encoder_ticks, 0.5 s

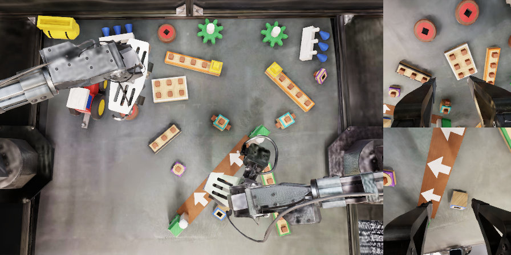R joints 11 6 21 1 55 126, -75 -93 85, -5 12 -99, -41 -91 -10, 53. L joints 25 6 6 5 74 -142, 175 111 153, 8 -2 -100, 96 -26 9, 45. Camera -6 -8 861, 12 1 -99, 0 -100 -1
2172,2118,2290,2061,2671,3477,53,2335,2119,2119,2103,2888,429,45

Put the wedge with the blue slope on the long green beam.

2186,2137,2299,2143,2641,3560,54,2334,2138,2113,2101,2891,429,45
